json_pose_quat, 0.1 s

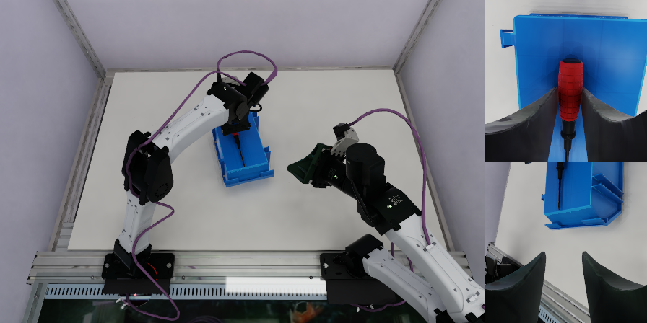R 201 -130 225, 70 60 -38, 25 -71 -66, 36. L 388 38 130, 53 17 -83, 26 -96 -3, 21. Camera -177 -11 942, 48 2 -88, 1 -100 -2
{"right": {"position": [0.201, -0.130, 0.225], "rotation": [0.379, -0.831, 0.034, -0.406], "gripper": 0.036}, "left": {"position": [0.388, 0.038, 0.130], "rotation": [0.052, -0.948, -0.123, -0.288], "gripper": 0.021}}

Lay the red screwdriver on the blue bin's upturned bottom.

{"left": {"position": [0.389, 0.031, 0.131], "rotation": [0.042, -0.948, -0.119, -0.294], "gripper": 0.000}}
